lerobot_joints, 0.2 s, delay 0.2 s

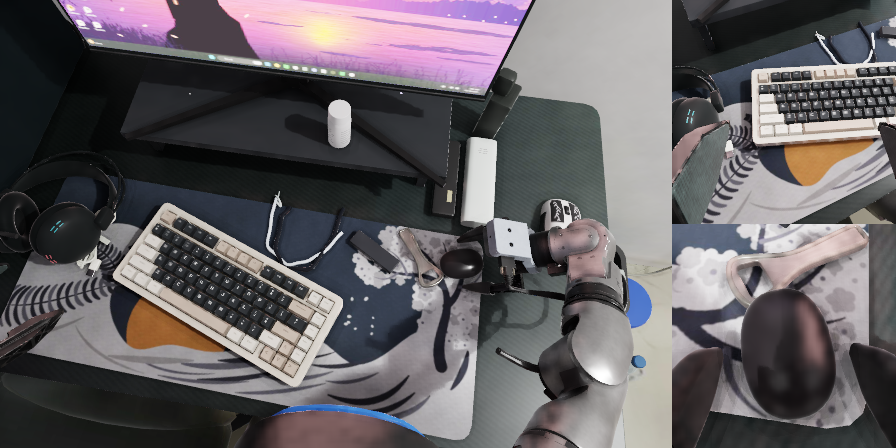R joints -62 -48 55 71 38 -35 92, 301 -172 16, -4 76 -64, 100 6 0, 70. L joints 42 67 89 -7 -40 50 -85, 163 338 225, 71 -42 -57, -49 -87 3, 82. Camera 90 11 670, 37 3 -93, 8 -100 0
{"right_j1.pos": -62.0, "right_j2.pos": -47.9, "right_j3.pos": 55.2, "right_j4.pos": 71.4, "right_j5.pos": 38.4, "right_j6.pos": -35.3, "right_j7.pos": 91.5, "right_grip.pos": 86, "left_j1.pos": 42.0, "left_j2.pos": 67.3, "left_j3.pos": 88.5, "left_j4.pos": -6.8, "left_j5.pos": -40.2, "left_j6.pos": 50.2, "left_j7.pos": -84.7, "left_grip.pos": 100}

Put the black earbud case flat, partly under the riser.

{"right_j1.pos": -63.0, "right_j2.pos": -47.2, "right_j3.pos": 59.6, "right_j4.pos": 73.3, "right_j5.pos": 42.1, "right_j6.pos": -36.6, "right_j7.pos": 91.9, "right_grip.pos": 19, "left_j1.pos": 42.0, "left_j2.pos": 67.3, "left_j3.pos": 88.5, "left_j4.pos": -6.8, "left_j5.pos": -40.2, "left_j6.pos": 50.2, "left_j7.pos": -84.7, "left_grip.pos": 100}
